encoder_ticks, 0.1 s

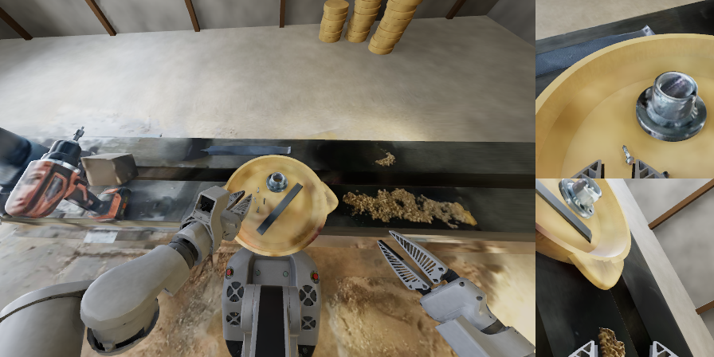R joints -122 -45 20 -115 -11 9 22, 274 -302 110, 85 39 -35, 50 -40 77, 33. L joints 61 35 26 -114 -69 64 33, 391 89 93, 69 -28 -67, -38 -92 0, 18. Base. Camera 215 3 563, 45 4 -89, 4 -100 -2
656,1539,2274,737,1926,2147,2299,33,2738,2444,2339,755,1260,2777,2426,18,0,0,2048

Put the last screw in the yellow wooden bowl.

656,1539,2274,737,1926,2147,2299,33,2774,2546,2325,694,1242,2733,2355,18,0,0,2048
